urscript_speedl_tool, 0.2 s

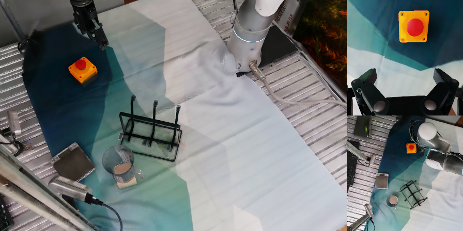R -255 831 727, -1 100 0, -72 -1 70, 92. Camera 998, 3 88 47, 100 -3 0

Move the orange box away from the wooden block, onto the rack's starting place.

speedl(in_tool([0.000, 0.001, 0.004, 0.00, 0.00, 0.00]), a=5)
rq_move(1)
